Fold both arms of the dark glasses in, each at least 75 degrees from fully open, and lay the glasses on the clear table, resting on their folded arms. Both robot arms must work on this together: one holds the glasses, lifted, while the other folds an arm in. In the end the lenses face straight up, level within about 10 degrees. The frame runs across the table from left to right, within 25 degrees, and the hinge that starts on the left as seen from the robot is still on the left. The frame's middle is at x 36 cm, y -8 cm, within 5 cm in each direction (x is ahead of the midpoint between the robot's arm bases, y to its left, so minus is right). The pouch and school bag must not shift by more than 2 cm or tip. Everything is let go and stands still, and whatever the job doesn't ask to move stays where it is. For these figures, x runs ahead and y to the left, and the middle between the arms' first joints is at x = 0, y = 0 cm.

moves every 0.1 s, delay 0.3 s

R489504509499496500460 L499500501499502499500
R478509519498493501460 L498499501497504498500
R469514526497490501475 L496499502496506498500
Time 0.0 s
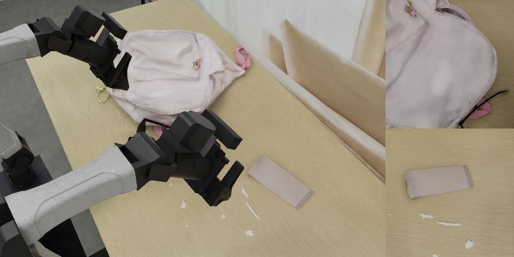C547 R511683380561567543558499418074 L448686470559570541557499418074

R476516517497493502500 L497499501497506498500
R475523513495494503508 L498499499496507498500
R472527514494494504500 L498500498495508498500
R466530520493492504500 L496500499495509497500
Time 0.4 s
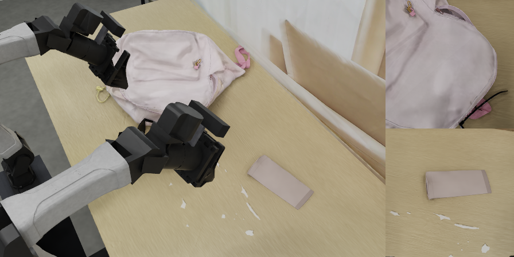C547 R504682388557565550567499425035 L447686472561569538556496417074

R475526512494495503500 L498501498496508498500
R476526512494495503500 L498502497495508498500
R474528514493494503500 L498502497494508498500
R468531519492492503500 L497501500494509498500
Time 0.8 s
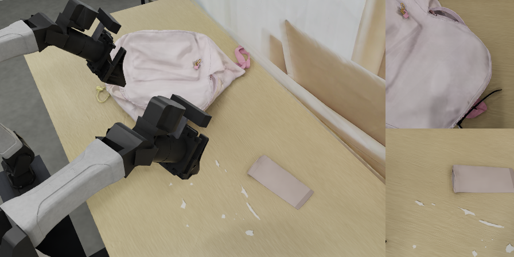C547 R496685394552567553573498432033 L446685472565568533551492415074

R476530512492495503500 L499502499495508499500
R477533512491495503500 L500504499495508499500
R475535514491494503500 L499507499494508499500
R469537520490491503500 L498508501493508499500
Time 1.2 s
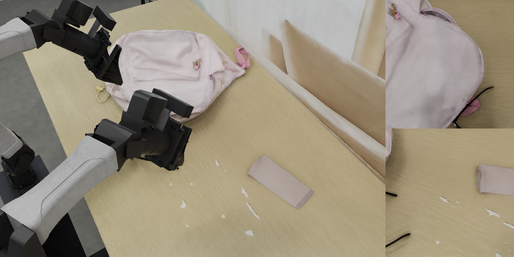C547 R487686401546567558579497439033 L445683472569567527546488412074

R477535512490494503500 L499508501494507499500
R477534511490495503500 L500506500494508499500
R475533514491494502500 L499506500493509499500
R469534520491492502500 L499506501493509498500
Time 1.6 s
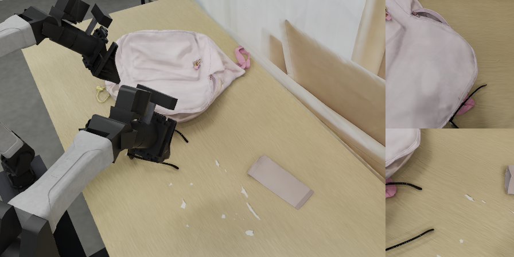C547 R478690408540569560585497448033 L444683473572566521541484410074

R478530513492494502500 L500506501495507498500
R479528513492494502500 L500506500494508498500
R476525517493493501500 L499505500493508498500
R469526523493491501500 L498506502493508498500
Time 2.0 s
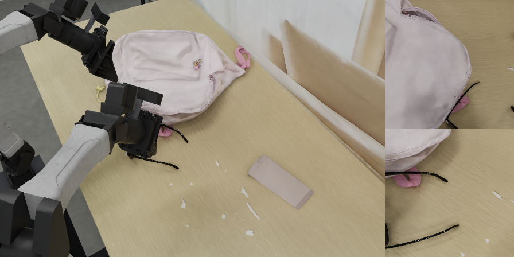C547 R468696415532573560590496457033 L443683473575565513534479408074

R478520518495493501500 L499506501495507498500
R482518521496494500500 L501505500496505499500
R483520524496493500500 L501505500497504500500
R479524527495492500500 L501506501497502500500
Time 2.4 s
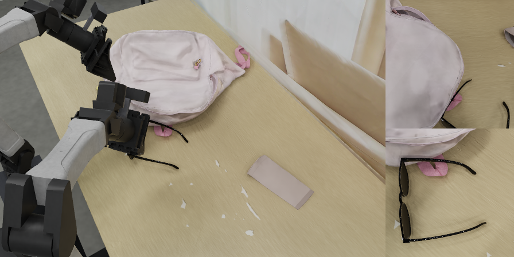C547 R461702420526576560594495465033 L442683474577564506529474408074

R484523517495494501500 L500507501497501501500
R490522514495495501500 L500508501496501501500
R494520514496495501500 L500507501497501501500
R494520515497495500500 L500505501
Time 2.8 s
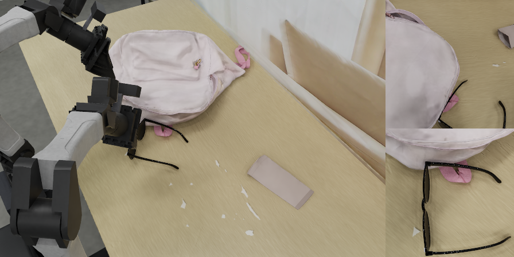C547 R455706428522577560596495472033 L443682473578563504525474407074

R494521512496494500500
R494520509495494500500
R494518508496495500500
R495517508496495500500
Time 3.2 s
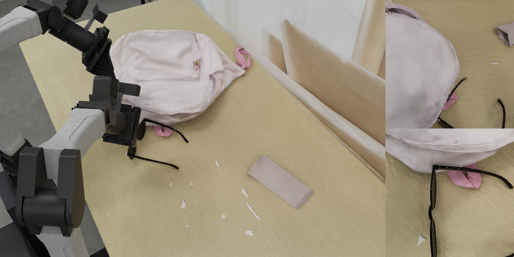C547 R454709432520577560596495473033 L443684474577563501525472407074

R494516508496495500500
R494517508496495500500
R494516506496495500500
R495515503496496500500
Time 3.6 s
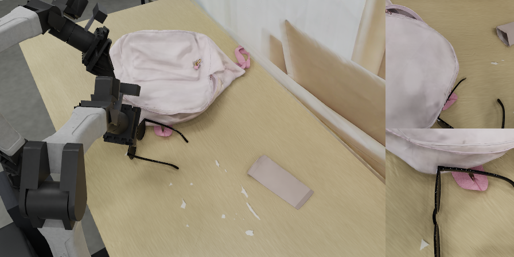C547 R454711435519578560597495475033 L443684474577563501525472407074

R495513502497496500500
R496512501497496500500
R496512500496496500500
R496513499496497500500
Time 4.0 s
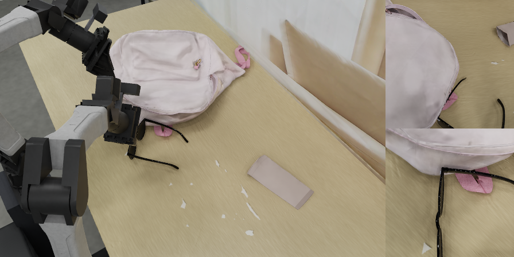C547 R454713437518578560597495477033 L443684474577563501525471407074

R497511500497497500500
R497506499
R499503499
R499502499
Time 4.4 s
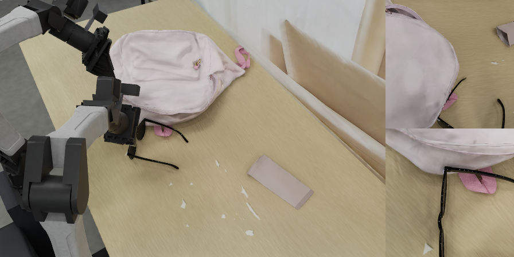C547 R453715437517579559598495479033 L443684474577563501525471407074

R500502499
R500502499
R500502499
hold
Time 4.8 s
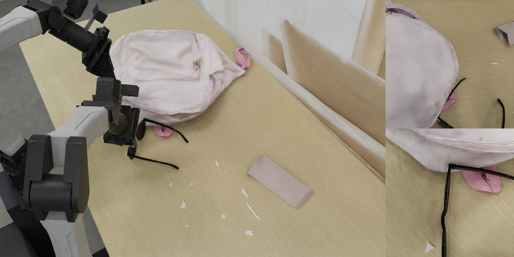C547 R452715437516580559598495481033 L443684474577563501525471407074

R500502499
R500502499
R500502499
R500502499
R500502499
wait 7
R500513508
R500524518
R500523513
R502519512
R504510516
R504507517
R505505514
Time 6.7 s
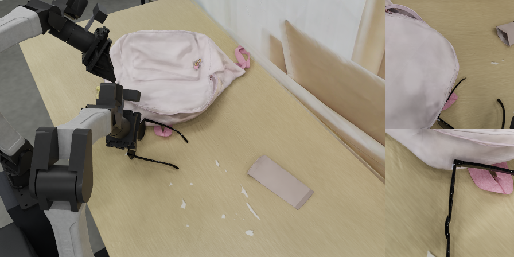C547 R452724441515581557598495481033 L443684474577563501525471407074

R505496513503501499467
R505489513504501499467
R505486512504501499482
R505487511504501499500
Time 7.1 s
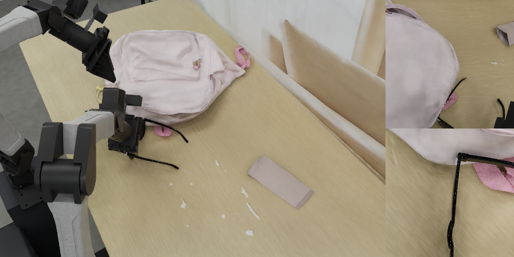C547 R452730442515582555598494481019 L443684474577563501525471407074

R504488511504501499500
R504488510504501499500
R504489508503501499499
R504492506
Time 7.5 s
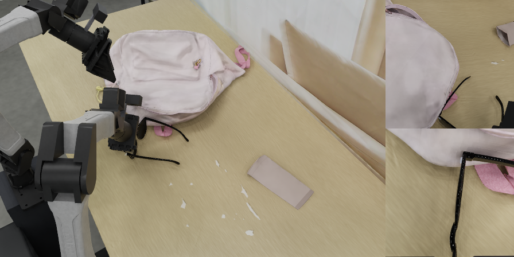C547 R452730443515582556598495481002 L443684474577563501525471407074

R505484495
R505478482501500501499
R511474473 L510505489497503499500
R519469470503499502499 L520510479495507497500
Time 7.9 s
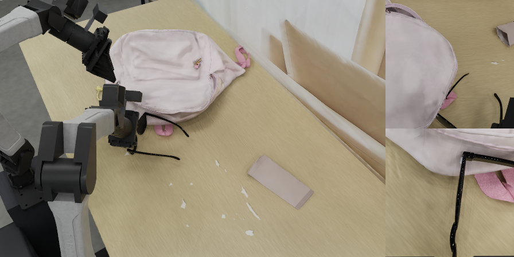C547 R452728445515580558598495481002 L443684474577563501525471407074

R521476469502498503499 L523512474493509497500
R524486465499496504499 L526515467490510496500
R524493462497495505499 L528514466490511495500
R523494463498494505499 L527513465489511496500
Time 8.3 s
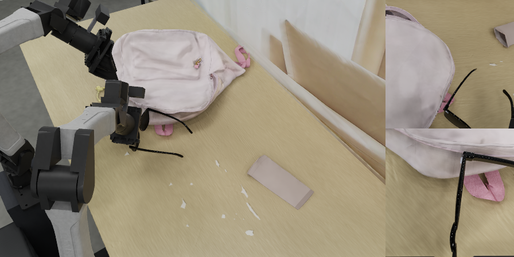C547 R457719442515578560598496480002 L446685472578562499521471407074

R524490465500494505499 L527514463488511496500
R523488465500493505499 L527514464489511496500
R521489466500492506499 L525513464488511496500
R522489466500492506499 L524515465489510497500
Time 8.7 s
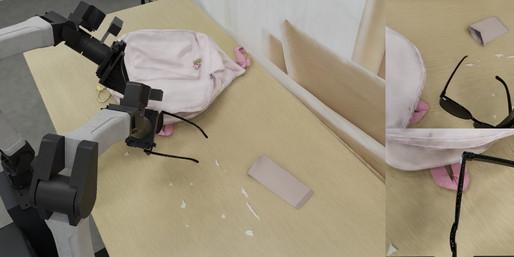C547 R469715433512579560598500480002 L456690463580558485508464407074

R520488470501492505499 L522515468490508497500
R518484475503492504499 L519515470490507499500
R513481484505493502499 L513512475491506500500
R505480493506494501499 L512511479492505500500
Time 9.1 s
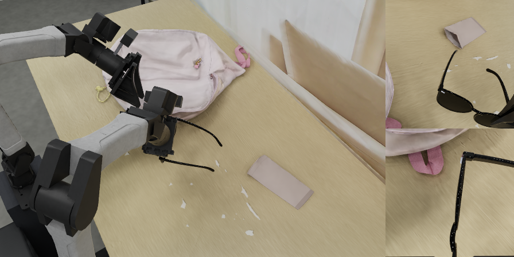C547 R478713424506581558598505482002 L464694456581553475498459409074

R499482498506495500499 L511510481494504499500
R496485498505496500499 L510511481494504500500
R497487497504498499499 L507511482494504501500
R498487496503499499499 L506510485495503501500
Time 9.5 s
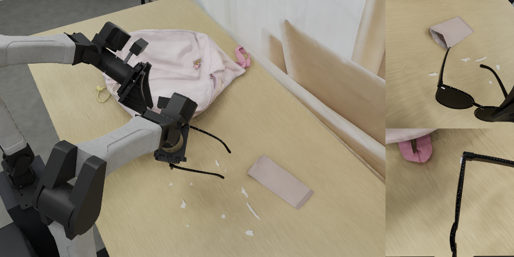C547 R483712419501581558599509486002 L469698451581550468493455411074

R498487496503499499499 L506508486496503500500
R498490496 L506507486496503500500
R499496497 L505508486496503501500
R499502497 L504508486496503501500
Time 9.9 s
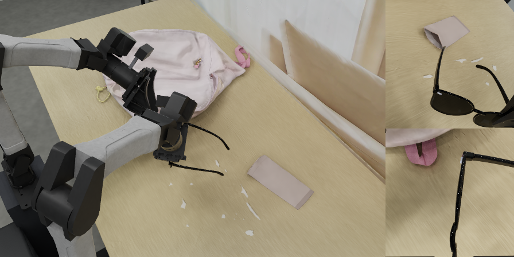C547 R483710420500580560599509488002 L472700449581548466491453412074

R499504497 L502507488496503501500
R499504498 L501505489497502501500
R499504498 L500504490497502501500
R499504498 L500503490497502500500
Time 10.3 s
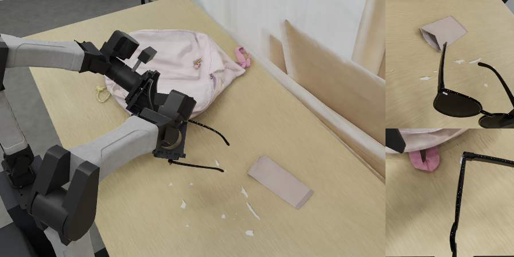C547 R482708419500579562599508489002 L474701448580548465490452413074

R499504498 L500503491498502500500
R499503498 L500503491498502501500
R499503498 L500502492498502501500
R499503498 L500501495
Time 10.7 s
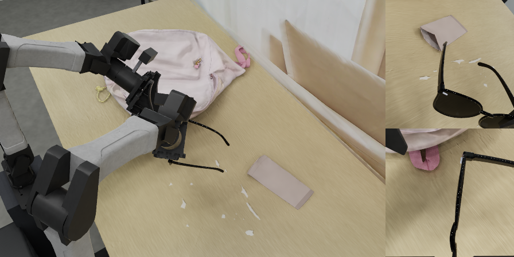C547 R482708419500579562599508489002 L474702447580548464490451413074

R499503498 L499501497
R499503499 L499501498
R500502499
hold
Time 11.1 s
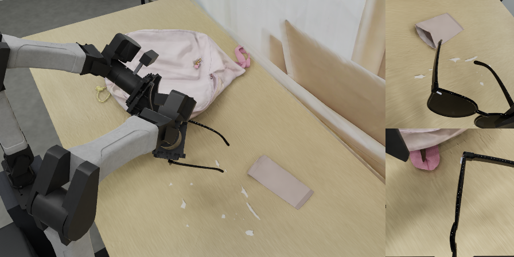C547 R482708419500579562599508489002 L475702445580547462489450414074

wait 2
L514495499503503498500
L527490498506505496500
L531486500507505495500
L530484503508503493500
L527489504508501493500
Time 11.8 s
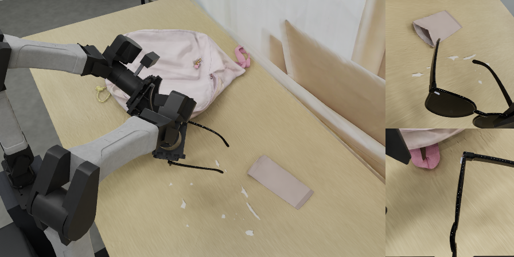C547 R482708419500579561599509489002 L476704443577548459487449415074

L525495503507500495500
L523497502506499497500
L519493506506498496500
L519491507505497495500
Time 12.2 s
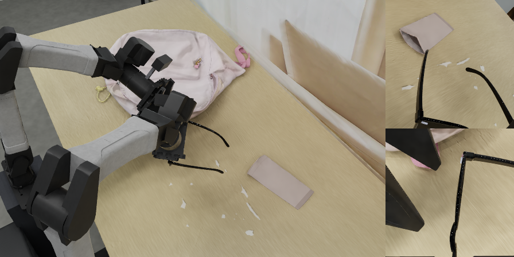C547 R482708419500579561599509489002 L483704440577547456481451415074

L518491507505497495500
L517494506504497497500
L515495505503497498500
L515495506504497497500
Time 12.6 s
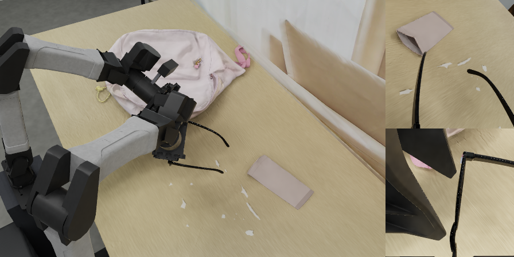C547 R482708419500579561599509489002 L486706439577547457480453414074

L516494506504497496500
R498500501 L516496506504497496500
R497500502 L513496507504497497500
R496500502 L511495508504496498500
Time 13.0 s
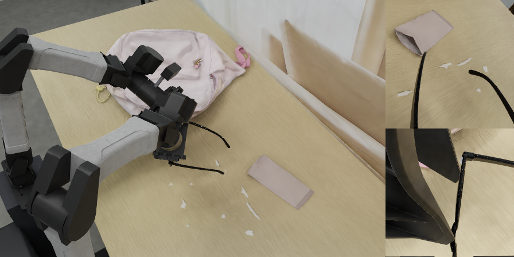C547 R483709418501579561599508488002 L488707438576547456480453414074

R496500503 L510495509504496498500
R496500503 L510495509504496498500
R496500502 L510495509504497498500
R496500502 L510495509504497498500
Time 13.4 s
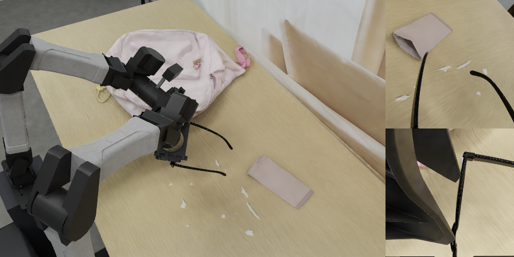C547 R484709418502580561599507487002 L489708437577547456480453414074

R496500502 L509495508504497498500
R496499502 L508494508504497498500
R496499503 L508494508504497498500
R495500503 L507495507503497498500
R494500503501498502499 L506495507503498498500
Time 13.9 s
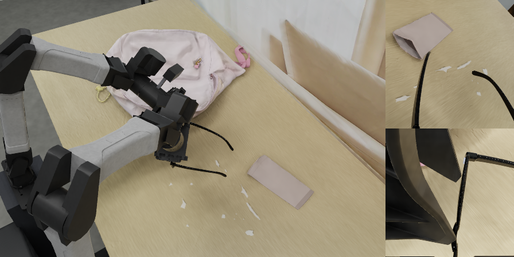C547 R484709418503580560599507486002 L490708437577547457480453414074

R494499503501498502499 L505495507502498498500
R494500503501498502499 L505495507502498498500
R494499503501498502499 L500491510503497497500
R494500503501498502499 L495488513504497497500
R494500503501498502499 L492482517504496496500
R494500503501498502499 L489475521505496496500
R495500502 L490473523505497495500
L494471523505498494500
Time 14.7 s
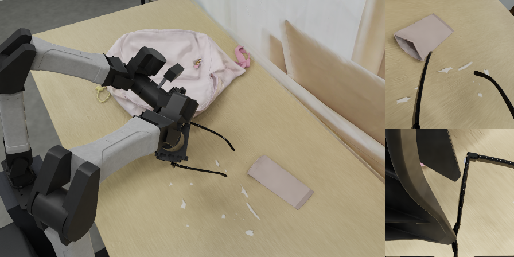C547 R485709418503580560599507486002 L490708437577547457480453414074

R503501498 L498474517505499494500
R506501497498502498499 L496479508503501495500
R508502496498503498499 L495483503502502495500
R508502496498503497499 L494484502501502496500
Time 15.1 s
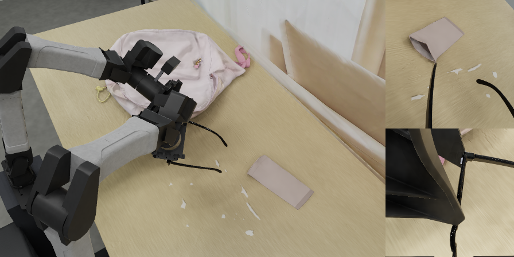C547 R481708419497578563599511491002 L488704444579549462485456412074

R509501497498503497499 L494484502501502496500
R507501497499503498499 L494484502501502496500
R505501498 L495484501501502495500
R503500499 L497487500501502496500
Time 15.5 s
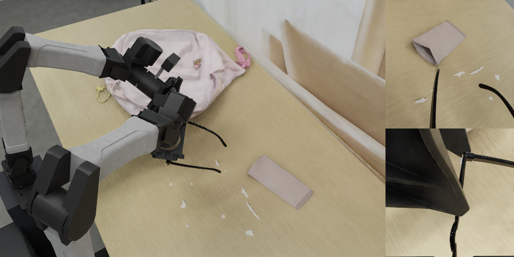C547 R481708419498578562599511490002 L488704444579549463485456411074

L498492497500502497500
L499498496
L499501497
L499502498
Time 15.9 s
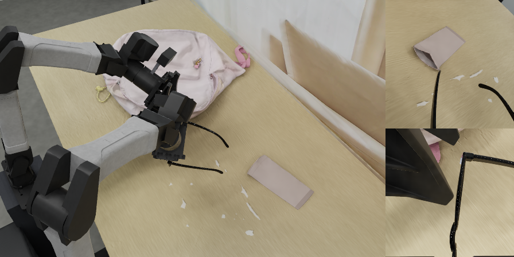C547 R482709419500579561599509489002 L487700445580547463483459410074

L499502499
L499502499
L499503499
L499503499
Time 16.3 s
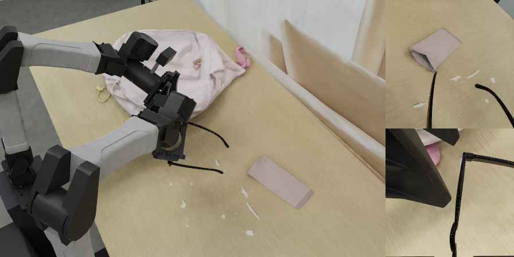C547 R482709419500579561599509489002 L487700445580546462482459411074

L498503499
L498504499
L498504499
L498504499
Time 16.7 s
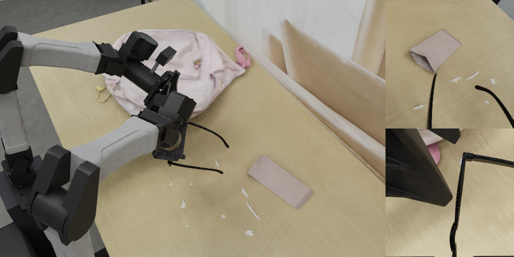C547 R482709419500579561599509489002 L488699445581546462481459411074

L499504499
L499502499
hold
hold
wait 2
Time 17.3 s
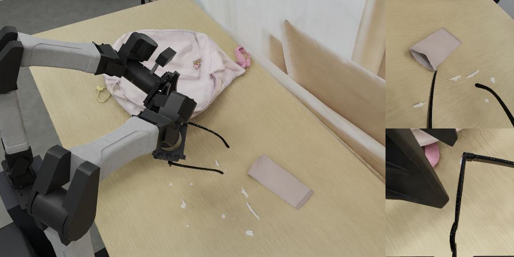C547 R482709419500579561599509489002 L487700445580546462482459411074

L503504495499501502500
L506507490498501503500
L506507492498501503500
L507510492498500503500
L509513494
L509516495499499503500
L507520494498499504500
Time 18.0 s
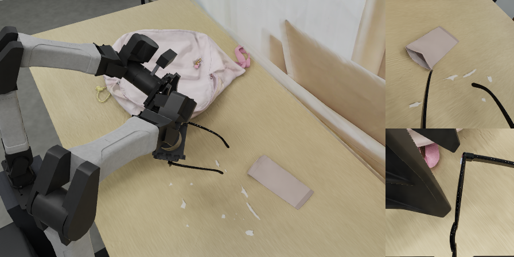C547 R482709419500579561599509489002 L488700442580546461481458411074

L506524495498499505500
L506526496498499506500
L506526496498499506500
L506525497498499506500
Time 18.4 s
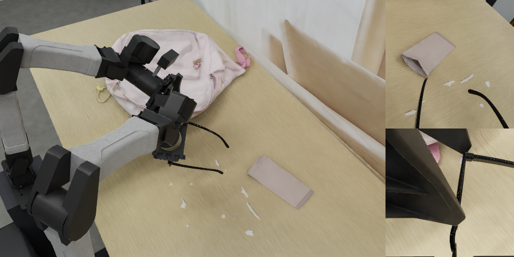C547 R482709419500579561599509489002 L490699441581544461479459411074

L504522498498499506500
L504520499498498505500
L503518499499499505500
L502518499499499505500
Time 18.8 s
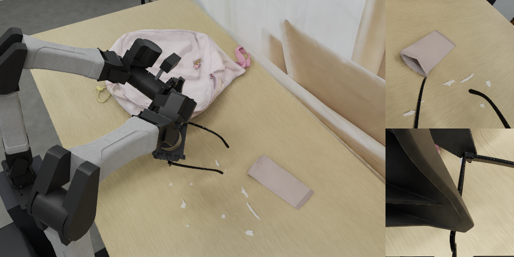C547 R482709419500579561599509489002 L491701440581544461479459411074

L502518499499499505500
L502518499498499505500
L501516499499499505500
L501510500499499503500
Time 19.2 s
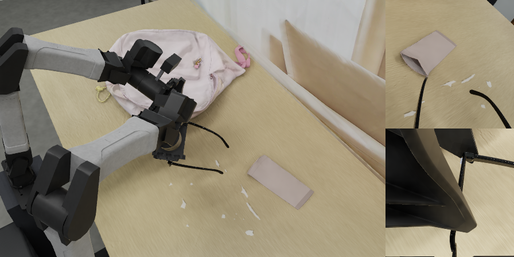C547 R482709419500579561599509489002 L491702440581544461480459411074

L500504500
hold
hold
hold
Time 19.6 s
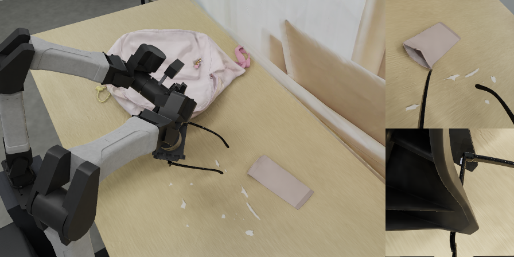C547 R482709419500579561599509489002 L492706440579547461482457412074

hold
L500501499
L499502499
L499502499500500500468
L499500500500500500468
L500499500500500500482
L500499500500501500484
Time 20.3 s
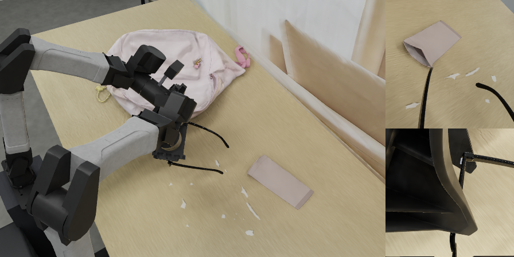C547 R482709419500579561599509489002 L491707439579547461483456412061

L500498500500501499484
L500498500500501499484
R500500500499500500518
R500500500499500500518
R500500500500499500515
hold
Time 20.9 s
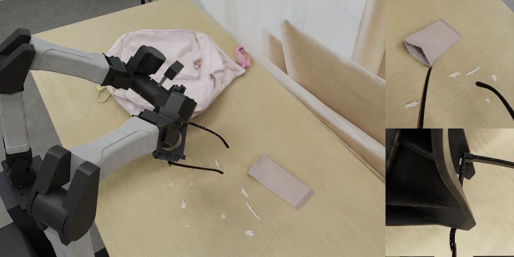C547 R482709419500579561599509489005 L491707439579547461483456412059

hold
hold
hold
R500490495
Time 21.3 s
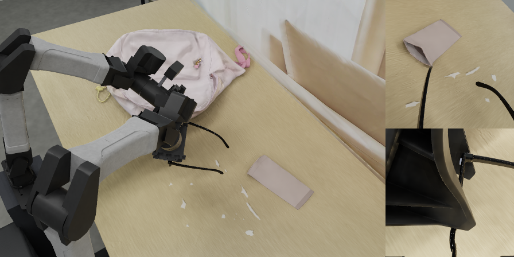C547 R482709419500579561599509489020 L491707439579547461483456412059

R500481490
R503468486
R507458483503500497500 L501499504
R518461477508496492481 L502501508502496501490
